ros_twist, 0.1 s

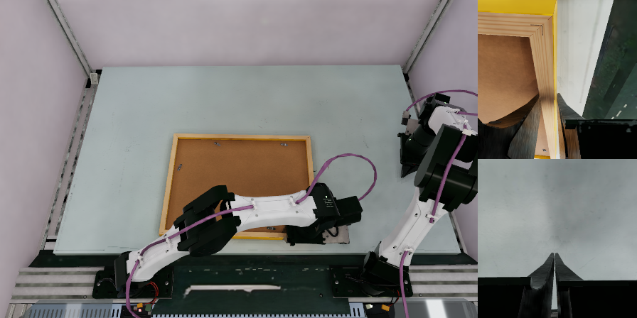R 313 -457 28, 5 -1 -100, -19 -98 0, 0. L 122 -102 25, 9 3 -100, -100 3 -9, 15. Camera -175 19 946, 50 1 -86, 0 -100 -1

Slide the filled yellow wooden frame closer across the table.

right_twist: {linear: {x: 0.000, y: 0.000, z: 0.000}, angular: {x: 0.00, y: 0.00, z: 0.00}}
right_gripper: {position: 0.000}
left_twist: {linear: {x: -0.055, y: -0.053, z: -0.006}, angular: {x: -0.02, y: 0.01, z: -0.02}}
left_gripper: {position: 0.000}
